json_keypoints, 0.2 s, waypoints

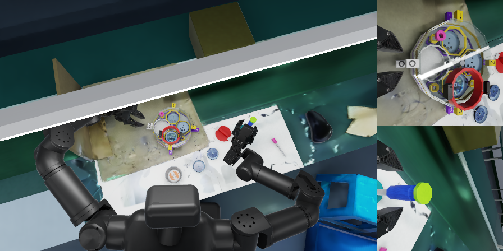R 497 -341 142, 76 -41 -50, -47 -88 0, 59. L 496 214 116, 0 -55 -84, -100 1 0, 34. Camera 76 -48 1329, 32 1 -95, 6 -100 1
{"right": {"points": [405.6, -291.5, 202.4, 515.6, -305.8, 141.9, 478.3, -375.4, 142.1]}, "left": {"points": [496.6, 279.3, 216.0, 469.3, 214.0, 115.5, 522.8, 213.4, 115.6]}}

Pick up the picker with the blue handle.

{"right": {"points": [417.8, -297.8, 197.4, 528.2, -311.9, 137.5, 490.7, -381.9, 137.5]}, "left": {"points": [496.5, 279.0, 216.0, 469.1, 213.7, 115.5, 522.6, 213.1, 115.5]}}
